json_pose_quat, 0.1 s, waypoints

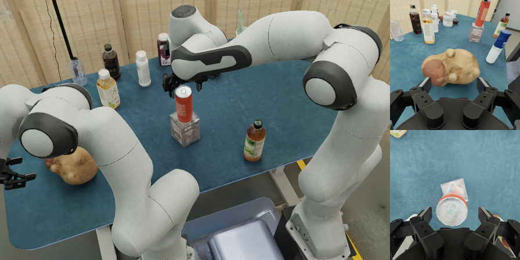R 446 67 252, 1 0 -100, 8 -100 0, 85. L 342 614 162, 38 -77 -51, -86 -50 12, 85. Camera -471 276 1277, 59 -15 -80, -26 -97 0
{"right": {"position": [0.446, 0.067, 0.252], "rotation": [0.002, -0.999, -0.039, -0.005], "gripper": 0.085}, "left": {"position": [0.342, 0.614, 0.162], "rotation": [0.291, 0.766, -0.409, 0.401], "gripper": 0.085}}

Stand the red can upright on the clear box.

{"right": {"position": [0.446, 0.067, 0.313], "rotation": [-0.002, -0.999, -0.038, 0.003]}, "left": {"position": [0.341, 0.613, 0.164], "rotation": [0.289, 0.768, -0.407, 0.401]}}
